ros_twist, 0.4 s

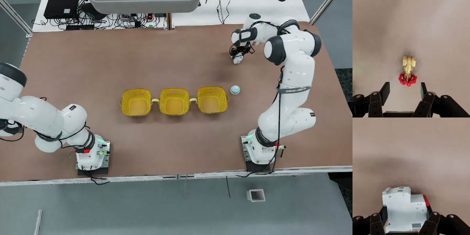R 643 -492 36, -2 1 -100, 20 -98 -1, 67. L 155 777 102, 21 -35 -91, 86 51 0, 60. Camera -303 -4 1197, 37 -1 -93, -3 -100 -1

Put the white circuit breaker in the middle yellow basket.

right_twist: {linear: {x: -0.113, y: 0.191, z: 0.080}, angular: {x: -0.01, y: 0.00, z: -0.28}}
right_gripper: {position: 0.026}
left_twist: {linear: {x: 0.000, y: 0.000, z: 0.000}, angular: {x: 0.00, y: 0.00, z: 0.00}}
left_gripper: {position: 0.060}
